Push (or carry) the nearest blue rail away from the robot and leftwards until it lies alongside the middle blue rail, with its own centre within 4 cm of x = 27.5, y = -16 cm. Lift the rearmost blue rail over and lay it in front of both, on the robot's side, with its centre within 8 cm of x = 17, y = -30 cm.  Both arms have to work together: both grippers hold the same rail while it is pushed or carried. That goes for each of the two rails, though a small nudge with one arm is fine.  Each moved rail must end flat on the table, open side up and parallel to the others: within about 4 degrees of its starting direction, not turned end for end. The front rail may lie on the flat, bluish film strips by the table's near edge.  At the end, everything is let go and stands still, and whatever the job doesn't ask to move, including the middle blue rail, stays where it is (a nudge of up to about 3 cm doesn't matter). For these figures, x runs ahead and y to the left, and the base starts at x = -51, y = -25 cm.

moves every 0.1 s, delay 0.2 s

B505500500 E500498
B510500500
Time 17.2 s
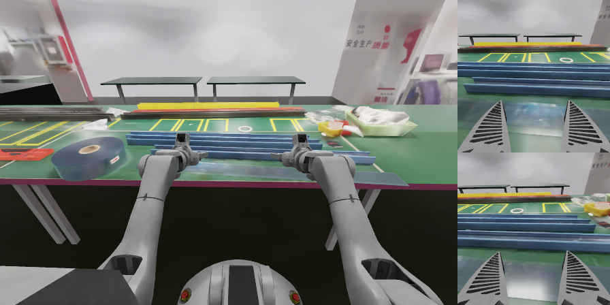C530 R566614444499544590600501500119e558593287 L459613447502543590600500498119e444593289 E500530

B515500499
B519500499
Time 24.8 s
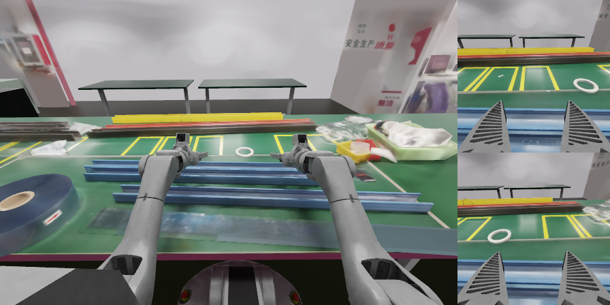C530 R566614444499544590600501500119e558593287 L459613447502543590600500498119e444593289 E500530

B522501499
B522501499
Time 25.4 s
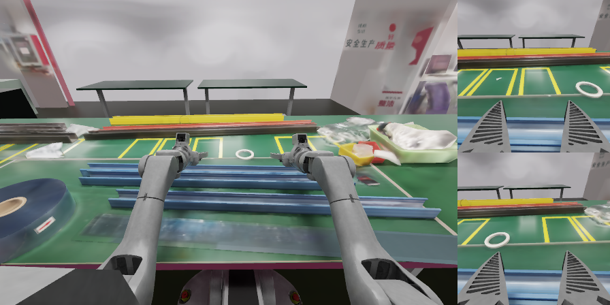C530 R566614444499544590600501500119e558593287 L459613447502543590600500498119e444593289 E500530

B522501499
B522501499
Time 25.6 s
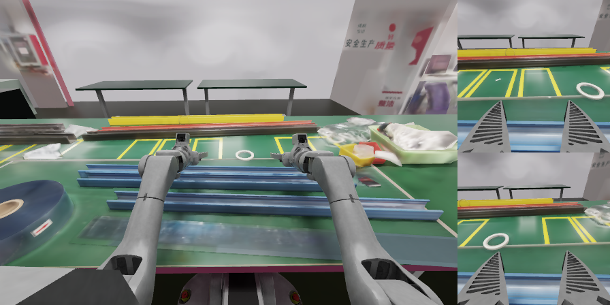C530 R566614444499544590600501500119e558593287 L459613447502543590600500498119e444593289 E500530

B522501499
B522501499
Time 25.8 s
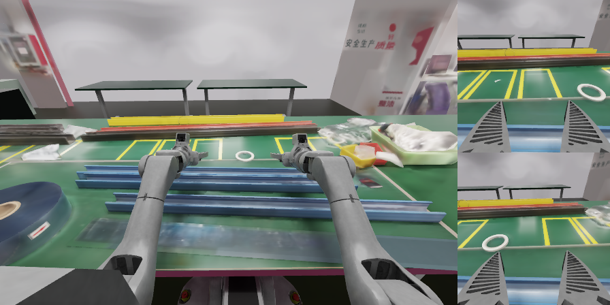C530 R566614444499544590600501500119e558593287 L459613447502543590600500498119e444593289 E500530

B522501499
B522501498
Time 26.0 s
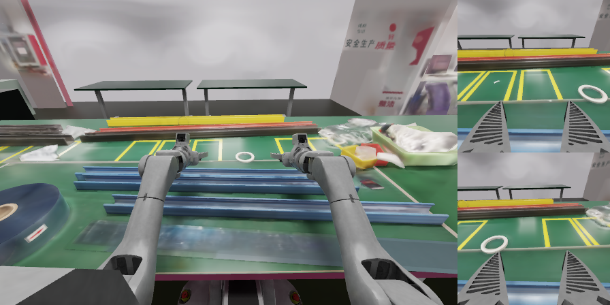C530 R566614444499544590600501500119e558593287 L459613447502543590600500498119e444593289 E500530

B522501498
B522501499
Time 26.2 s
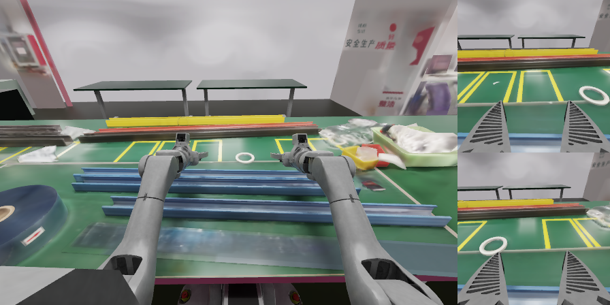C530 R566614444499544590600501500119e558593287 L459613447502543590600500498119e444593289 E500530

B522501499
B522500499
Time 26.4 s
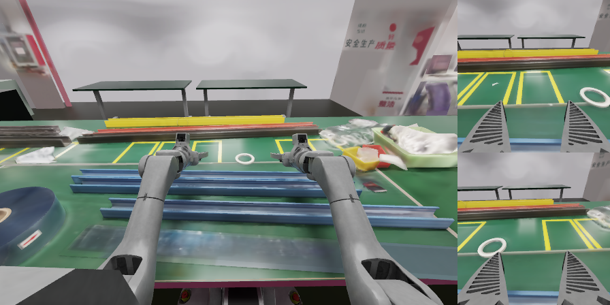C530 R566614444499544590600501500119e558593287 L459613447502543590600500498119e444593289 E500530

B522500499
B522500499
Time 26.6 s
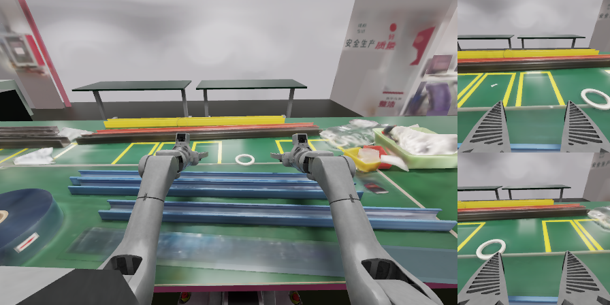C530 R566614444499544590600501500119e558593287 L459613447502543590600500498119e444593289 E500530

B522500499
B522500499
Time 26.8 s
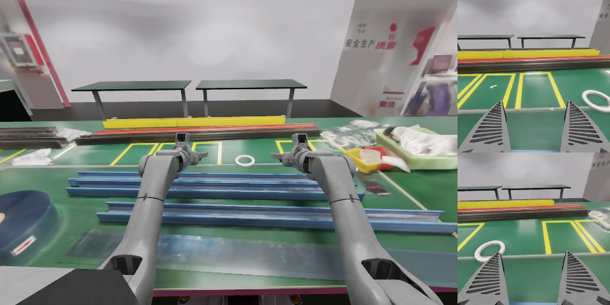C530 R566614444499544590600501500119e558593287 L459613447502543590600500498119e444593289 E500530

B522500499
B522500499
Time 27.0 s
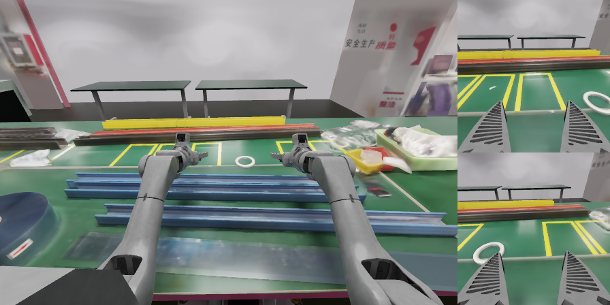C530 R566614444499544590600501500119e558593287 L459613447502543590600500498119e444593289 E500530

B522500499
B517500499
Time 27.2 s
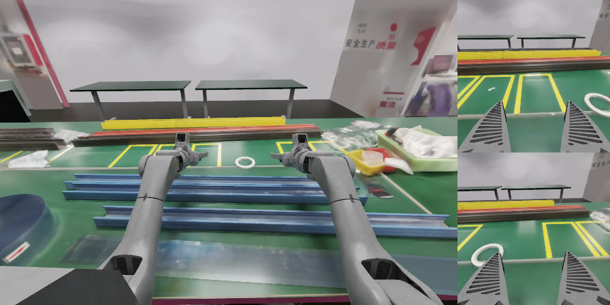C530 R566614444499544590600501500119e558593287 L459613447502543590600500498119e444593289 E500530

B512500499
B508499499
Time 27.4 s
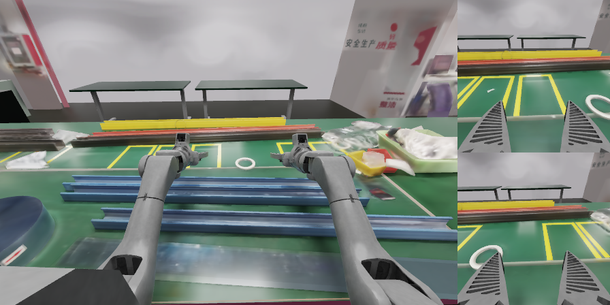C530 R566614444499544590600501500119e558593287 L459613447502543590600500498119e444593289 E500530

hold
hold
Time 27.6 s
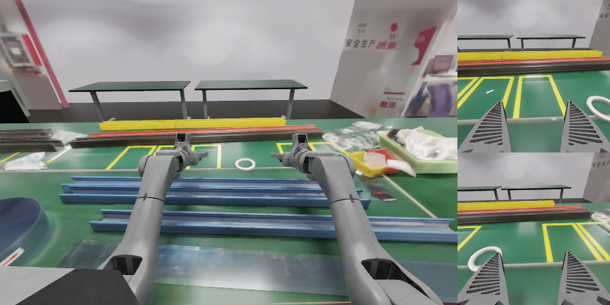C530 R566614444499544590600501500119e558593287 L459613447502543590600500498119e444593289 E500530

hold
hold
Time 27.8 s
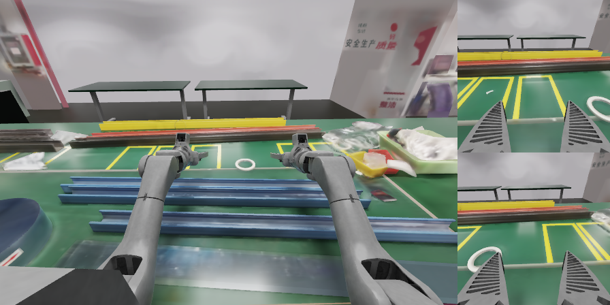C530 R566614444499544590600501500119e558593287 L459613447502543590600500498119e444593289 E500530

hold
R501499496499498499500 L501499497499502501500
R501498493498497498500 L502498493498503502500
R503497484495493495494 L504497484495507505494
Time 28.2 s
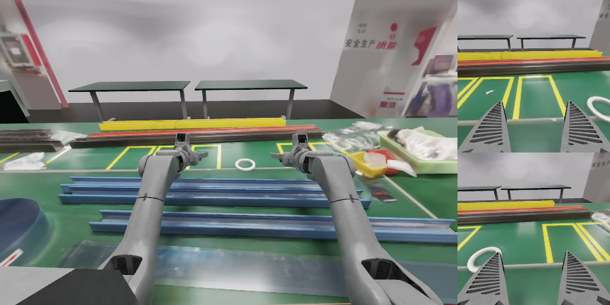C530 R566614444499544590600501501119e558593287 L459613446503543590600500497119e444593289 E500530

R502497476493489493494 L507497476493511507494
R507495469491486491490 L505495469491514510490
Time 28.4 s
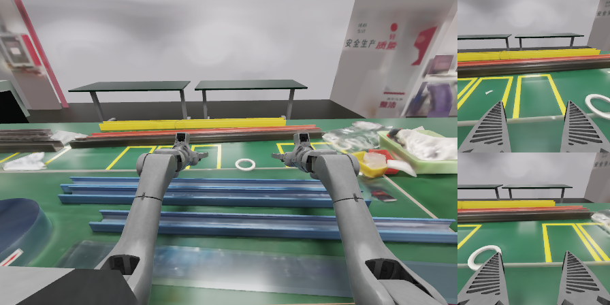C530 R567614442497546589600499504117e561593287 L460613444505545589600502494117e442592289 E500530

R508493465490484489494 L506494465490516511493
R512492463490484488490 L504493463490517512490
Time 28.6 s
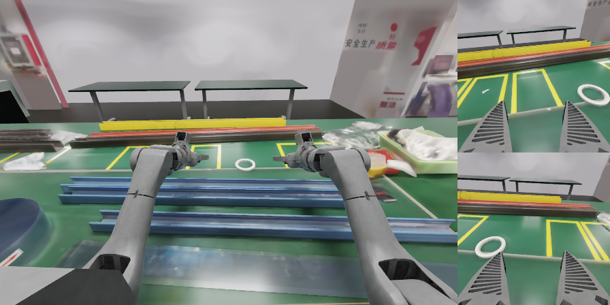C530 R567614438493550586599496510113e565594287 L462612440508549587599505488113e438592289 E500530

R513493462490484487493 L503494462490517513493
R514494462490483487489 L502495463490517513489
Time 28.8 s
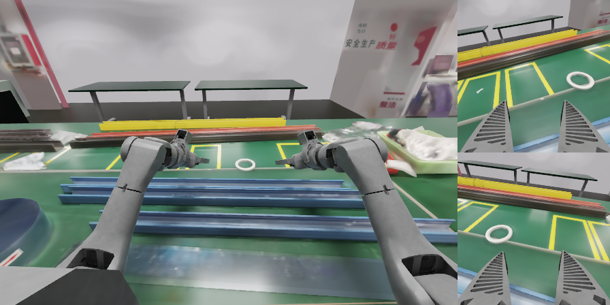C530 R567613429485559580596490526104e579592288 L466612431517558580595512472104e427586291 E500530

R515494462490483487493 L497496463489515514493e427405517
R519495463490484486489 L496496457487517517489e438396520
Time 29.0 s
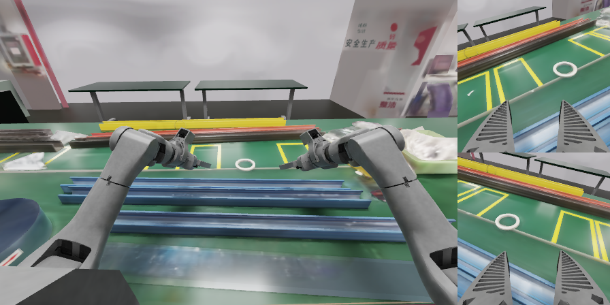C530 R567612420480566573591485539096e592588289 L470611423523563574589516458096e417579293 E500530

R524494465490485485493e560443504 L492496449485520519493e449390520
R519494464490484487489e550442502 L485493449485520519489e463393518
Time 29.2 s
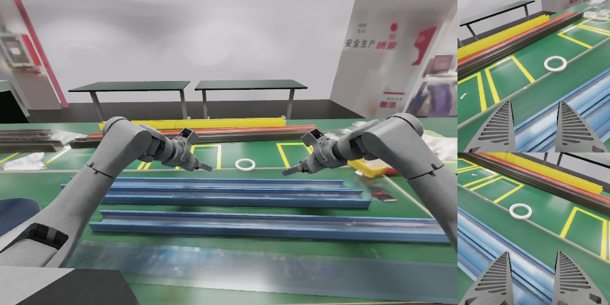C530 R567613411476573564583482552088e606580289 L474612418527569568584518449088e408568296 E500530

R520490469492484487493 L480485463490517517493e481411514
R516491469492483487489 L492478476494516513489
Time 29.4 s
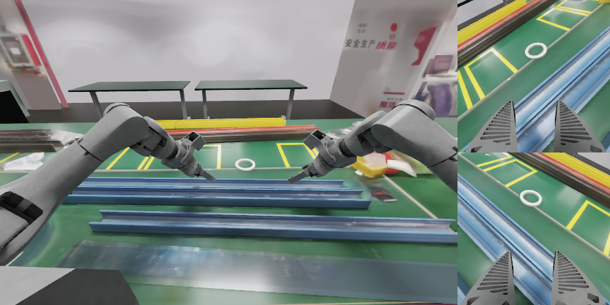C530 R570614402475581553574480564080e617569290 L476617404528580553572520433080e400550300 E500530

R515491469492483488493 L505483475493517511493
R513490470492483489489 L507490471492518512489
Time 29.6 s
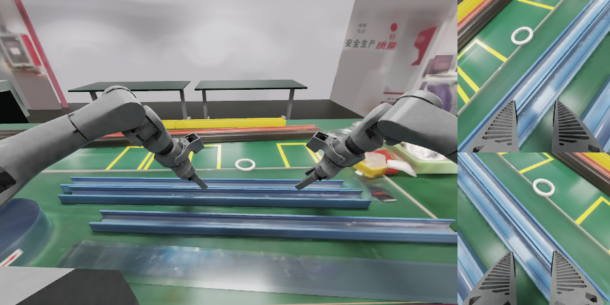C530 R572615395476586546567480572075e623562290 L473617397525586545563521425075e397537302 E500530

R511492470492483489493 L507490472493518511493
R509494470493483489489 L510493470492518511489
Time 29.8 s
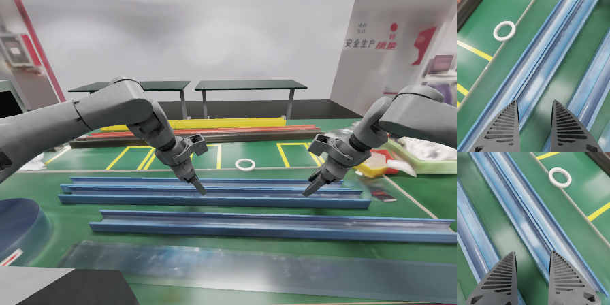C530 R575616385479592533552482583065e628552290 L475617387522592533548519414065e399525307 E500530

R508497469492483489493 L513496469492518511493e524459520
R507501468491483489490 L516496471492518510490e528460520
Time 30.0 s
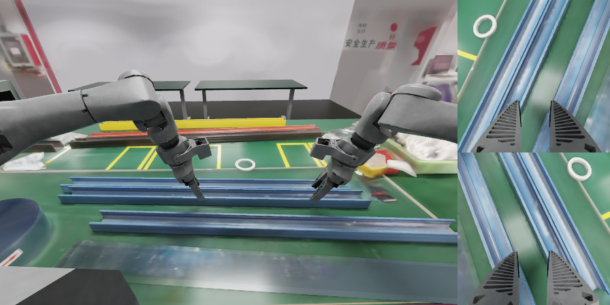C530 R577617377483596524540485590057e629547290 L475618379518596523535516408057e402518310 E500530

R506502468491483490494e503476505 L515495474493518510494
R504502472493484492492e504469505 L513499478494516509492
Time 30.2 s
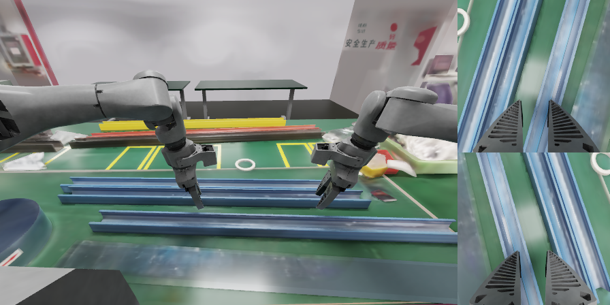C530 R579618369488598515528489595050e630544290 L477620371512598513522511403050e407511314 E500530

R504492485496487493495 L512502478494514508495
R502490495499491495500 L508501485496510505500
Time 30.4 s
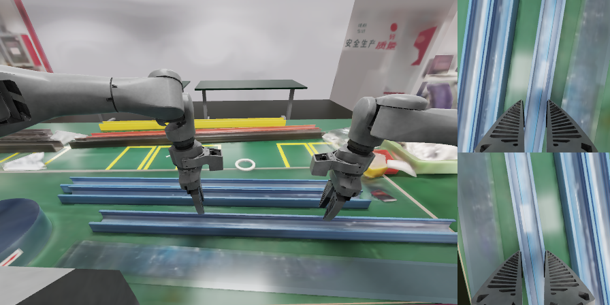C530 R580622362493600506518495598044e630542291 L478620366507599508513507401045e411506317 E500530

R500492498500494497500 L506500491498506503500e516484505
R500496500500497498500 L503499497499503501500e510488502
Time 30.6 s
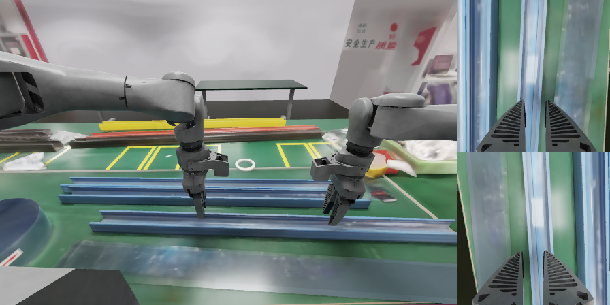C530 R581621356498600501508499600039e631535292 L480621360501600502501502400040e417502320 E500530

R499497501 L504496504
R499498501 L502498502
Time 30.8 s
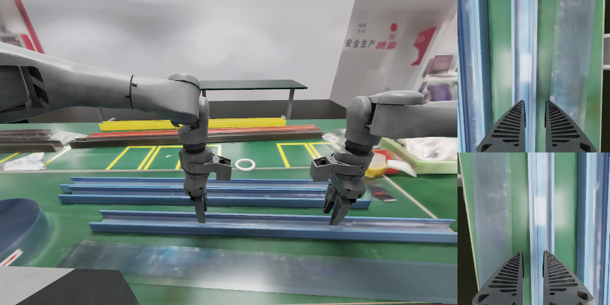C530 R581621356500600500504500600039e631533292 L481621358500600500498500400040e420500321 E500530

hold
hold
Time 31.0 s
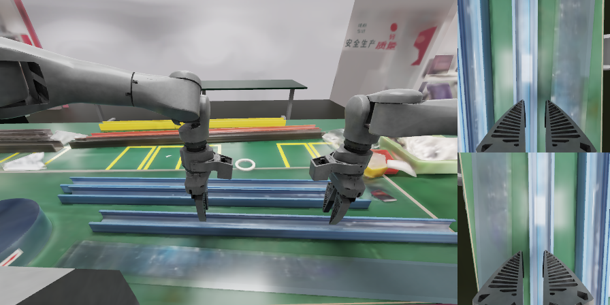C530 R581620356501600501504499600039e631532293 L481621358500600500497500400040e420499321 E500530

hold
R500506499 L500506500
R500513498 L500512500
R500527496 L500526499
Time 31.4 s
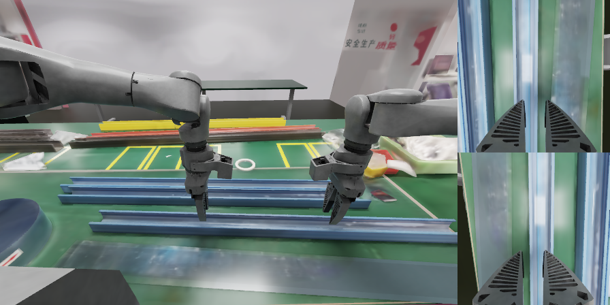C530 R581620356501600501503499600039e631532293 L481621359500600500497500400040e421499321 E500530

R500538493e500505498 L500536498
R500538492e499503500 L500537496e507515508
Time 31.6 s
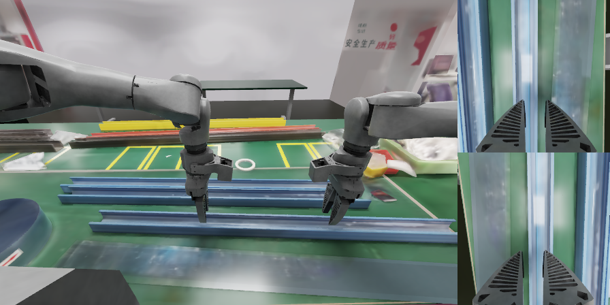C530 R581623357501600502503498600039e631533293 L481624359500600501497501400040e421501322 E500530

R499526502 L500533497e508511507
R499520503 L502523500
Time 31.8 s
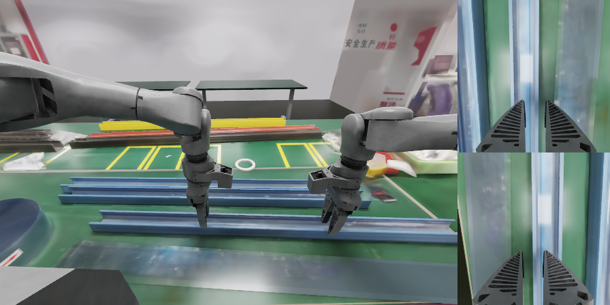C530 R582632354501600500504500600039e631535292 L481631358500600501497501400040e421505323 E500530

R499520496 L502518499
R499513496499501501473 L501511498499500500472
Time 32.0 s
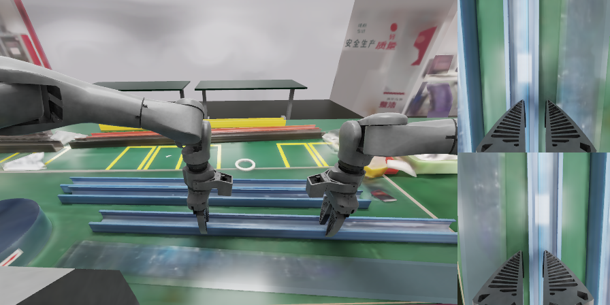C530 R582635356501600502504498600039e630535293 L481637359500600501497501400040e423507324 E500530

R499507496499501501473 L500505498500501500472
R499503498499500500489e500497501 L500501500500501500489
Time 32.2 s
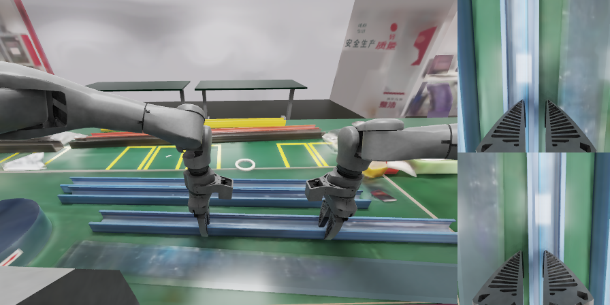C530 R582639356501600501504499600031e630536293 L481640358500600500497500400031e423508325 E500530

Re500496502
R499499502
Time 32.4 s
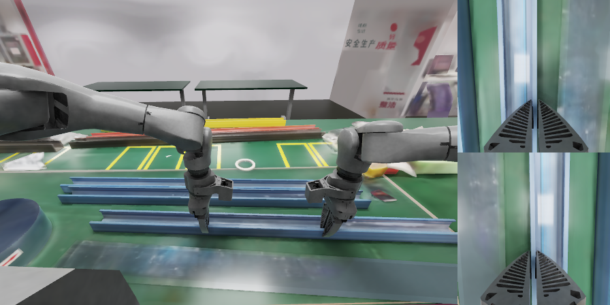C530 R582640355501600500504500600009e630537293 L481640358500600500496500400009e423509325 E500530

R499500501
R500500500
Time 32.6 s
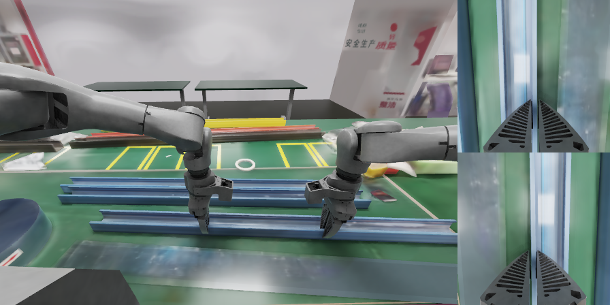C530 R581640355501600500504500600011e630536293 L481640358500600500496500400010e423509325 E500530

R500500500500500500489 L500500500500500500489
R500500500500500500489 L500500500500500500489
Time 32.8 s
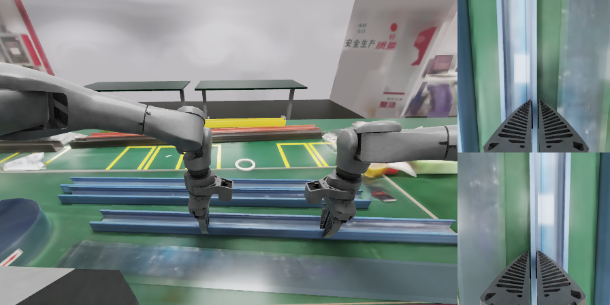C530 R581640355501600500504500600011e630536293 L481640358500600500496500400010e423509325 E500530

R500500500500500500494 L500500500500500500494
R500500500500500500494 L500500500500500500494
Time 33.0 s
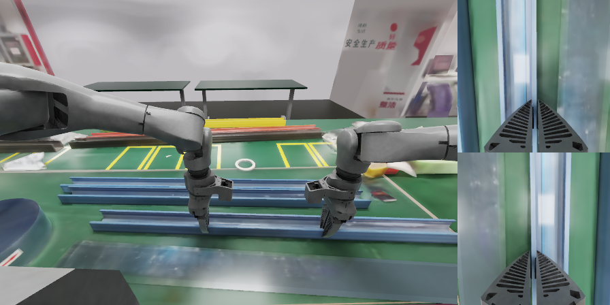C530 R581640355501600500504500600007e630536293 L481640358500600500496500400007e423509325 E500530

R500500500500500500494 L500500500500500500494
R500497500 L500497500
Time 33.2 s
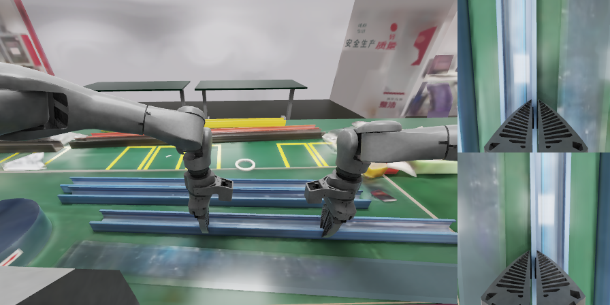C530 R581640355501600500504500600007e630536293 L481640358500600500496500400007e423509325 E500530

R500494500 L500494500
R500491500 L500491500
R500489499 L500489499e503485499
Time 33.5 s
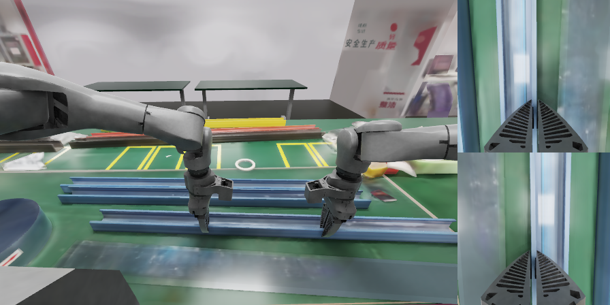C530 R581640355501600500504500600007e630536293 L481640358500600500496500400007e423508325 E500530

R500492500 L500493499e504488499
R501496501e501493500 L501495503
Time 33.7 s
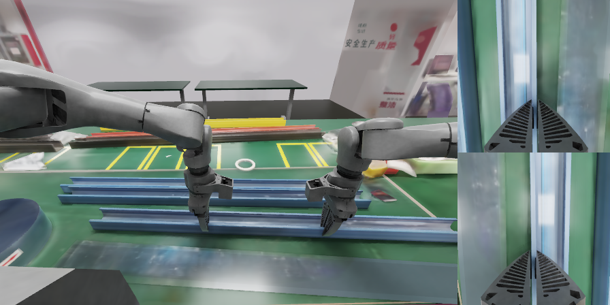C530 R581638355500600500504500600007e630535293 L481638358500600500496500400007e424507325 E500530

R501499501e501494500 L501498501
R500497502
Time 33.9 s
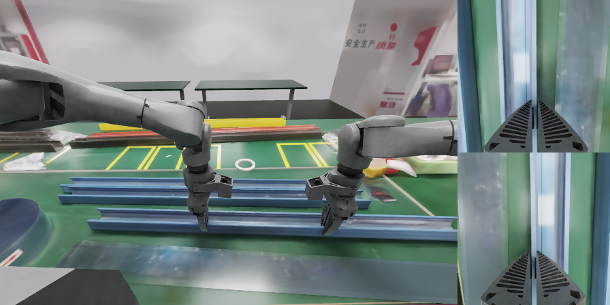C530 R581637354500600500504500600007e630535293 L481637357499600500496500400007e424505325 E500530

R500498502
hold
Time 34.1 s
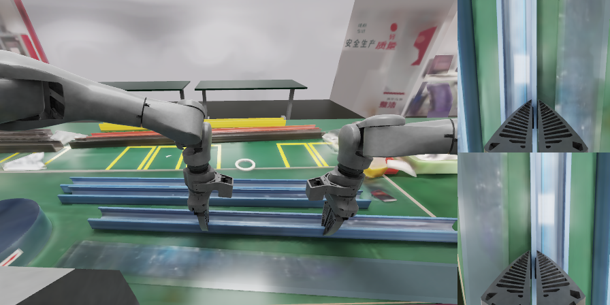C530 R581637354501600500504500600007e630533293 L481637358500600500496500400007e424504325 E500530

hold
R495500503 L495500502
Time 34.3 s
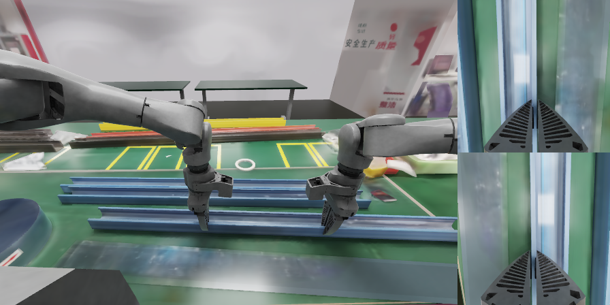C530 R581636354501600500504500600007e630533293 L481637358500600500496500400007e424504325 E500530

R490500504 L490500504
R478499508 L479499508
R469500512 L470499511
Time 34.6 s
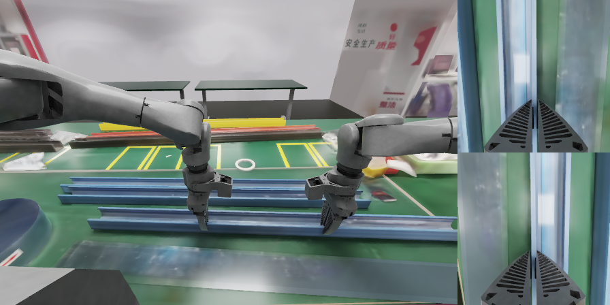C530 R580636355501600500504500600007e630533295 L480637358500600500496500400007e423504324 E500530

R457501517 L457499515500499500494
R448502520500499500494 L449498518
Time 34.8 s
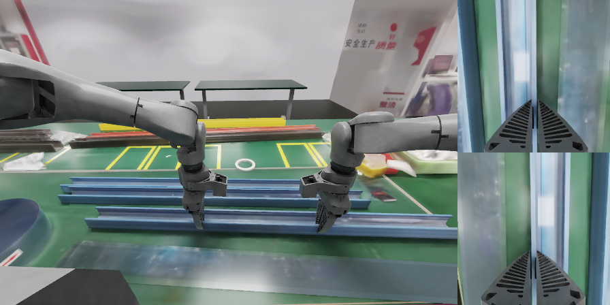C530 R575636357500600500504500600007e627533299 L475637360499600500496500400007e421503323 E500530

R443502522e457502542 L444498520
R442502522e452502539 L443497521500498499494
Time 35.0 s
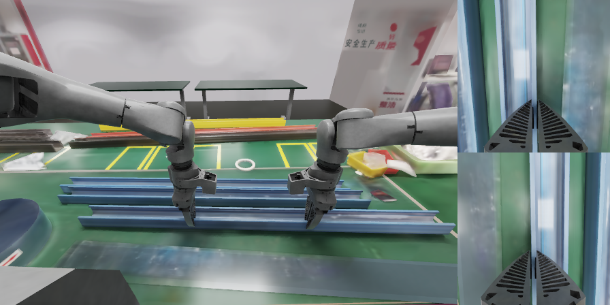C530 R566636360500600500504500600007e621534306 L466637363499600500496500400007e417502320 E500530

R446501522 L446497520
R448502520501499499494 L449498519
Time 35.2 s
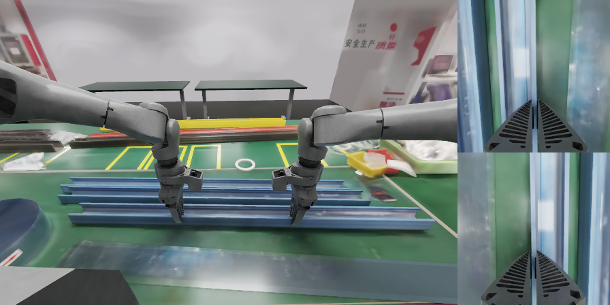C530 R555636365500600499503501600007e613535314 L454638367499600500496500400007e412501317 E500530

R460507513 L461503513
R469510508 L470506509
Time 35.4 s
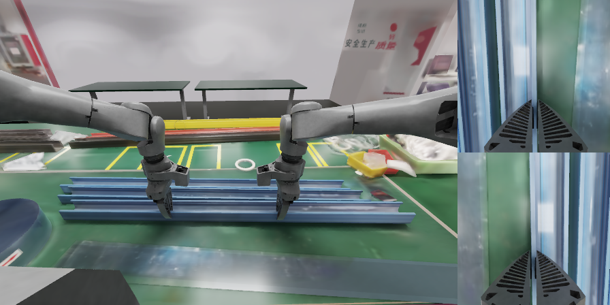C530 R544636370500600500503500600007e603535320 L444637371499600500497500400007e409501314 E500530

R483511503 L484508504
R492511500 L493510501
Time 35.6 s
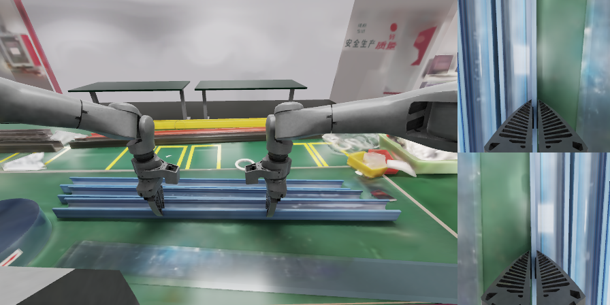C530 R536637373501600501502499600007e596537324 L436638374500600500498500400007e407502312 E500530

R498508499e498499501 L498506500
R499504500e500496501 L499503500
